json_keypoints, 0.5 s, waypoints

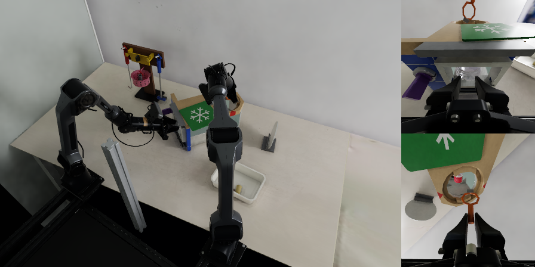R 509 -112 256, 65 -5 -76, 55 72 43, 13. L 368 73 96, 66 -63 -42, -70 -72 -2, 29. Camera -352 -370 993, 60 27 -75, 41 -91 0
{"right": {"points": [430.5, -106.6, 347.1, 499.8, -124.0, 249.3, 517.6, -100.5, 263.2]}, "left": {"points": [289.2, 148.8, 146.0, 350.9, 55.7, 95.6, 385.3, 91.0, 96.7]}}

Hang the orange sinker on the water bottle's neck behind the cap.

{"right": {"points": [435.7, -108.8, 351.7, 509.9, -122.4, 257.9, 520.6, -107.8, 266.3]}, "left": {"points": [290.4, 146.1, 143.0, 351.5, 52.4, 92.7, 386.4, 88.7, 92.8]}}
